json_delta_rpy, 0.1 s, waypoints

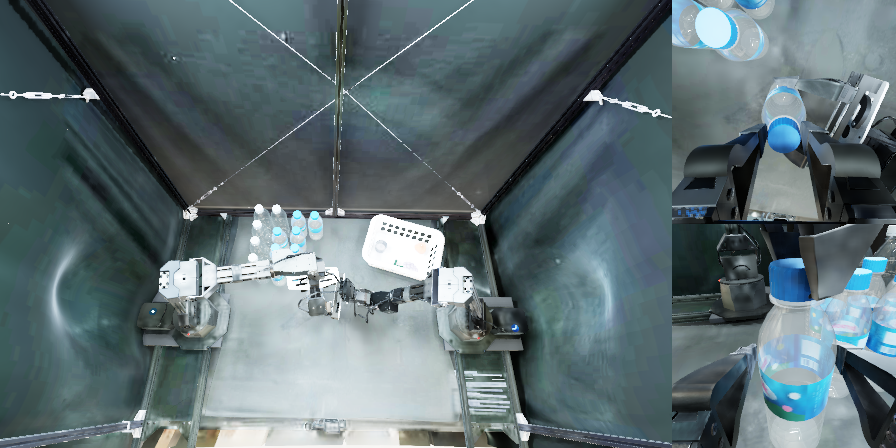R 74 78 124, 13 99 -1, 99 -13 1, 62. L 76 64 193, -1 1 -100, 19 -98 -1, 28. Camera -230 13 1252, 45 -1 -90, 1 -100 2

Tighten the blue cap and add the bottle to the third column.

{"right": {"position": {"x": -0.1, "y": 0.0, "z": -0.5}, "rotation": {"roll": -0.3, "pitch": 0.0, "yaw": -0.2}, "grip": 1.00}, "left": {"position": {"x": 0.2, "y": 0.2, "z": 3.8}, "rotation": {"roll": -0.5, "pitch": -0.4, "yaw": -0.4}, "grip": 0.26}}
